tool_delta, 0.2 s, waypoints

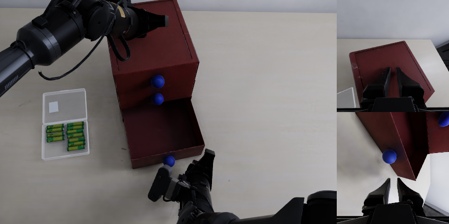R 99 684 202, 10 72 69, 31 -68 67, 16. L -31 491 462, 36 72 59, 93 -31 -19, 16. Camera 722, 5 89 46, 100 -5 0

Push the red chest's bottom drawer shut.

R501504500498501500499 L497497504501499500499
